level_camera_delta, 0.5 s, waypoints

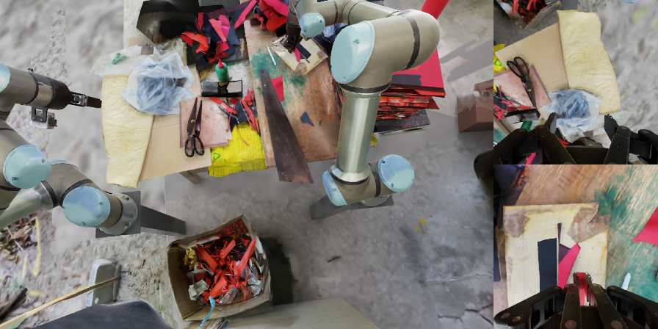R 180 1005 818, 0 100 -2, -81 -1 -59, 11. L -488 728 412, 8 93 36, -98 0 21, 71. Camera 1043, -1 96 28, 100 1 0

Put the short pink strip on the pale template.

R502512499500500500489 L500500500500500500501
